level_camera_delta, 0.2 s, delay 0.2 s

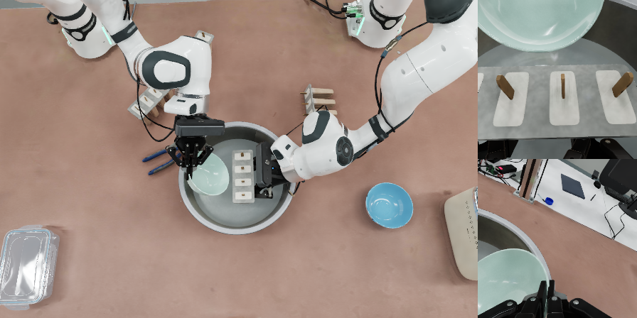R -162 869 251, -12 58 -80, -88 -44 -19, 7. L -1 1008 271, -67 74 0, 0 0 100, 61. Camera 1042, -3 95 32, 100 3 0

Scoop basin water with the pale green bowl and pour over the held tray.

R490473489510506447493 L502507501500500499460
